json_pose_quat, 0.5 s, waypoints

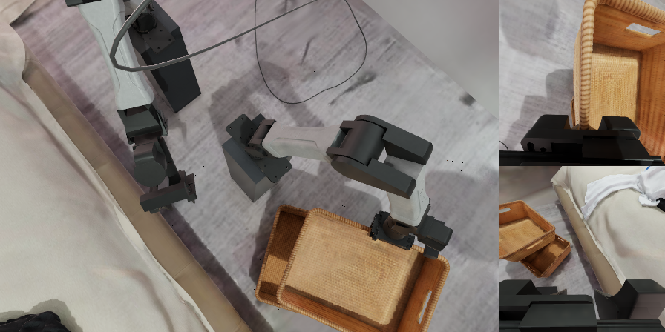R 243 234 460, 28 68 -68, 92 -39 -1, 55. L -100 623 339, 1 28 -96, 89 43 13, 14. Camera 172 411 1252, -15 -17 -97, -75 66 0
{"right": {"position": [0.243, 0.234, 0.460], "rotation": [0.226, -0.763, -0.506, -0.334], "gripper": 0.055}, "left": {"position": [-0.100, 0.623, 0.339], "rotation": [0.068, -0.519, -0.844, -0.121], "gripper": 0.014}}

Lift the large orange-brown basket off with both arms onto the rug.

{"right": {"position": [0.264, 0.157, 0.472], "rotation": [0.223, -0.763, -0.510, -0.328], "gripper": 0.054}, "left": {"position": [-0.122, 0.627, 0.331], "rotation": [0.082, -0.376, -0.916, -0.111], "gripper": 0.000}}
